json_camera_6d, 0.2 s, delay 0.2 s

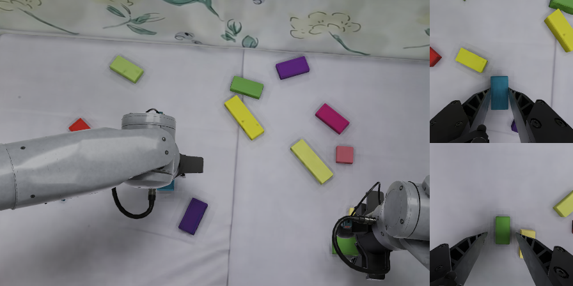R 241 174 1054, -18 31 93, 8 -94 33, 51. L -89 55 1101, 1 16 99, 100 3 -1, 29. Camera 1097, 0 -33 -94
{"right": {"position": [0.241, 0.174, 1.054], "rotation": [-0.981, -0.134, -0.140, 0.082, -0.941, 0.327], "gripper": 0.051}, "left": {"position": [-0.089, 0.055, 1.101], "rotation": [0.029, -0.986, 0.164, 1.000, 0.028, -0.013], "gripper": 0.029}}

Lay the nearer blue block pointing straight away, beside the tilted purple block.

{"right": {"position": [0.241, 0.174, 1.054], "rotation": [-0.981, -0.132, -0.140, 0.080, -0.941, 0.328], "gripper": 0.050}, "left": {"position": [-0.082, 0.053, 1.126], "rotation": [0.073, -0.984, 0.163, 0.997, 0.069, -0.027], "gripper": 0.000}}
